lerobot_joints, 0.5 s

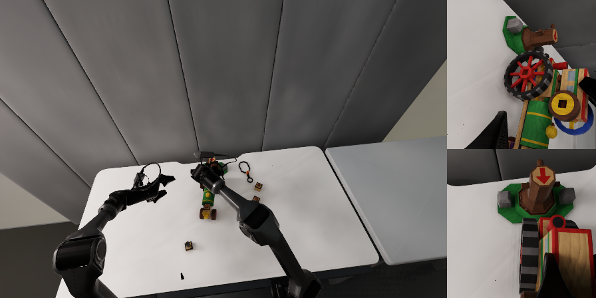R joints 39 134 -124 -31 64 58, 501 -15 185, 60 -11 -79, -18 -98 0, 31. L joints 3 99 -62 -80 42 34, 435 169 202, 55 -65 -53, 17 -54 83, 90. Camera -75 -47 1007, 65 -4 -76, -9 -100 -3
{"right_j1.pos": 38.8, "right_j2.pos": 133.8, "right_j3.pos": -124.0, "right_j4.pos": -30.7, "right_j5.pos": 63.8, "right_j6.pos": 57.9, "right_grip.pos": 31, "left_j1.pos": 3.2, "left_j2.pos": 98.8, "left_j3.pos": -61.9, "left_j4.pos": -79.9, "left_j5.pos": 42.1, "left_j6.pos": 33.9, "left_grip.pos": 90}

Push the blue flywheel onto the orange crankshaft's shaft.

{"right_j1.pos": 39.0, "right_j2.pos": 135.0, "right_j3.pos": -125.6, "right_j4.pos": -30.8, "right_j5.pos": 65.0, "right_j6.pos": 57.9, "right_grip.pos": 0, "left_j1.pos": 3.2, "left_j2.pos": 98.8, "left_j3.pos": -61.9, "left_j4.pos": -79.9, "left_j5.pos": 42.1, "left_j6.pos": 33.9, "left_grip.pos": 91}
